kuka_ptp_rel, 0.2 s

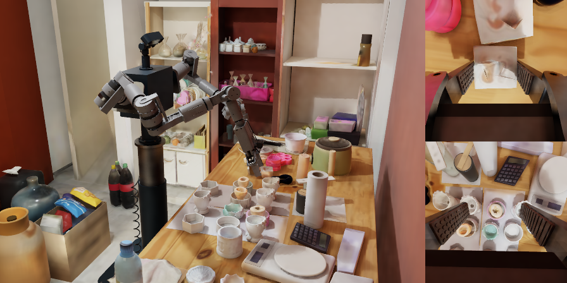R joints -35 42 64 -87 67 90 28, 630 -379 228, 39 6 -92, 15 -99 0, 79. L joints 18 100 -34 -63 -49 93 -83, 497 68 23, 19 3 -98, 14 -99 0, 60. Camera 932 -1741 851, -32 88 -34, 94 34 0

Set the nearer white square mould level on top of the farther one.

R: GRIP(80.6)
L: PTP_REL {A1 0.01, A2 0.03, A3 0.15, A4 0.29, A5 -0.32, A6 -0.14, A7 0.20}
L: GRIP(39.5)
